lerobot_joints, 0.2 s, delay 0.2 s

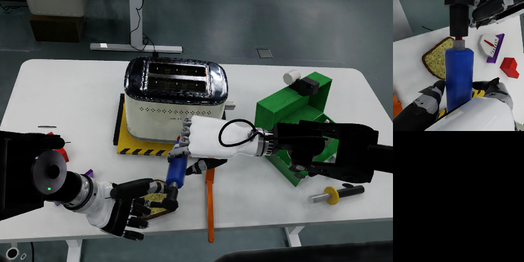R joints 67 -9 5 71 -120 -24 17, 356 126 128, -4 58 -81, 29 79 55, 34, tips 23 127 185, 26 179 204, 3 129 154, -17 138 147, -37 148 142. L joints -124 57 66 -116 -45 -8 23, 272 153 145, 19 -97 -14, -15 11 -98, 35, tips -24 103 198, -28 171 207, -4 124 152, 14 136 145, 32 148 139. Camera -3 196 690, 62 -16 -77, -11 -99 12
{"right_j1.pos": 67.1, "right_j2.pos": -9.0, "right_j3.pos": 5.0, "right_j4.pos": 71.1, "right_j5.pos": -119.9, "right_j6.pos": -24.0, "right_j7.pos": 16.8, "right_grip.pos": 36, "right_thumb_x.pos": 22.9, "right_thumb_y.pos": 127.1, "right_thumb_z.pos": 185.3, "right_index_x.pos": 25.9, "right_index_y.pos": 179.1, "right_index_z.pos": 203.9, "right_middle_x.pos": 2.8, "right_middle_y.pos": 129.1, "right_middle_z.pos": 153.6, "right_ring_x.pos": -17.1, "right_ring_y.pos": 138.4, "right_ring_z.pos": 147.3, "right_little_x.pos": -36.7, "right_little_y.pos": 148.3, "right_little_z.pos": 142.0, "left_j1.pos": -124.5, "left_j2.pos": 57.4, "left_j3.pos": 66.2, "left_j4.pos": -116.2, "left_j5.pos": -45.4, "left_j6.pos": -7.8, "left_j7.pos": 23.3, "left_grip.pos": 36, "left_thumb_x.pos": -23.7, "left_thumb_y.pos": 102.6, "left_thumb_z.pos": 198.2, "left_index_x.pos": -28.2, "left_index_y.pos": 170.9, "left_index_z.pos": 206.9, "left_middle_x.pos": -4.2, "left_middle_y.pos": 123.6, "left_middle_z.pos": 151.9, "left_ring_x.pos": 14.0, "left_ring_y.pos": 136.1, "left_ring_z.pos": 145.4, "left_little_x.pos": 32.2, "left_little_y.pos": 147.5, "left_little_z.pos": 138.7}

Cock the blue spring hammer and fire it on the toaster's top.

{"right_j1.pos": 67.1, "right_j2.pos": -9.0, "right_j3.pos": 5.0, "right_j4.pos": 71.1, "right_j5.pos": -119.9, "right_j6.pos": -24.0, "right_j7.pos": 16.8, "right_grip.pos": 0, "right_thumb_x.pos": 23.0, "right_thumb_y.pos": 126.9, "right_thumb_z.pos": 185.3, "right_index_x.pos": 25.9, "right_index_y.pos": 179.2, "right_index_z.pos": 203.9, "right_middle_x.pos": 2.8, "right_middle_y.pos": 129.1, "right_middle_z.pos": 153.6, "right_ring_x.pos": -17.1, "right_ring_y.pos": 138.4, "right_ring_z.pos": 147.2, "right_little_x.pos": -36.7, "right_little_y.pos": 148.3, "right_little_z.pos": 142.0, "left_j1.pos": -122.1, "left_j2.pos": 54.6, "left_j3.pos": 64.3, "left_j4.pos": -114.6, "left_j5.pos": -46.9, "left_j6.pos": -8.2, "left_j7.pos": 22.5, "left_grip.pos": 4, "left_thumb_x.pos": -20.0, "left_thumb_y.pos": 107.5, "left_thumb_z.pos": 197.8, "left_index_x.pos": -25.6, "left_index_y.pos": 165.2, "left_index_z.pos": 206.5, "left_middle_x.pos": -4.2, "left_middle_y.pos": 123.6, "left_middle_z.pos": 151.9, "left_ring_x.pos": 14.0, "left_ring_y.pos": 136.1, "left_ring_z.pos": 145.4, "left_little_x.pos": 32.2, "left_little_y.pos": 147.5, "left_little_z.pos": 138.7}
